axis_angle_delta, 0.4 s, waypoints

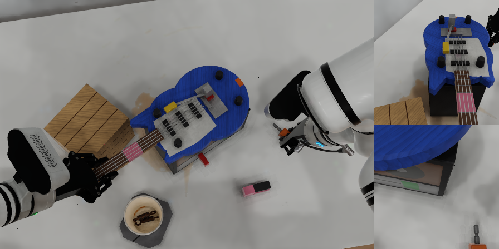R 329 -244 45, 23 13 -97, 54 -84 1, 17. L 318 112 158, 25 -62 -74, -93 -37 0, 23. Camera 109 15 1037, 28 -6 -96, -22 -97 0

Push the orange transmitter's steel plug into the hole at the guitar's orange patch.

right position: 6.7 1.3 6.3; rotation: -0.06 -0.14 0.99 43.7; gripper: 0.0
left position: 0.0 -0.1 0.0; rotation: -0.17 -0.80 -0.58 0.9; gripper: 0.0
